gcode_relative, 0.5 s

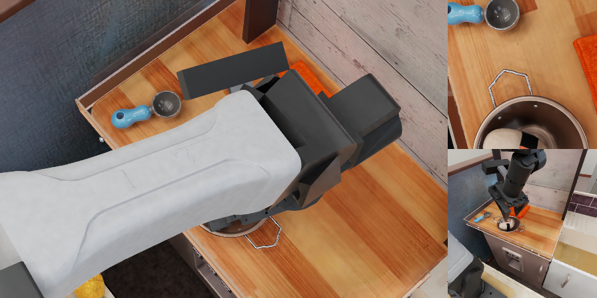R 244 25 89, 5 47 -88, 95 -29 -10, 50. Camera 98 -133 758, 23 30 -93, 78 -62 0

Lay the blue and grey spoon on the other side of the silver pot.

G91 G1 X-21.7 Y75.8 Z10.1 A-7.7 B9.6 C-34.3 S49.5
